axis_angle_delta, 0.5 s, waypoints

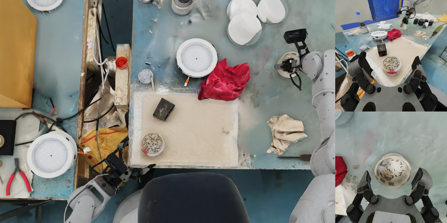R 591 -447 36, 34 6 -94, 18 -98 0, 118. L 269 106 131, 69 -72 -7, -72 -69 0, 111. Camera 196 24 1219, 18 0 -98, -2 -100 0

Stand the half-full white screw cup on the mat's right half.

right position: 0.0 0.0 0.0; gripper: 6.4
left position: 0.0 0.0 0.1; rotation: -0.17 0.21 -0.96 0.2; gripper: 11.2
